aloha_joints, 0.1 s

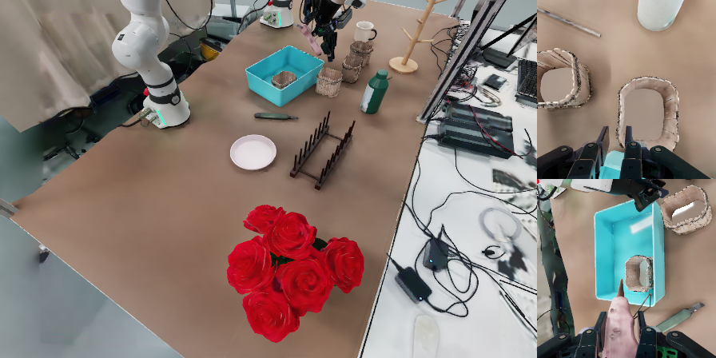R joints 17 22 4 -81 25 79 -52, 483 -215 357, -50 27 -82, 80 -22 -56, 34. L joints -42 29 -7 -102 26 140 -65, 509 32 148, 31 0 -95, -1 -100 0, 20. Camera 826 -1098 776, -30 50 -81, 87 49 -2
[-0.739, 0.513, -0.120, -1.779, 0.452, 2.445, -1.141, 0.22, 0.298, 0.380, 0.071, -1.412, 0.430, 1.382, -0.900, 0.39]

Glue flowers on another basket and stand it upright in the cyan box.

[-0.739, 0.516, -0.119, -1.777, 0.453, 2.447, -1.142, 0.25, 0.298, 0.380, 0.071, -1.412, 0.430, 1.382, -0.900, 0.00]
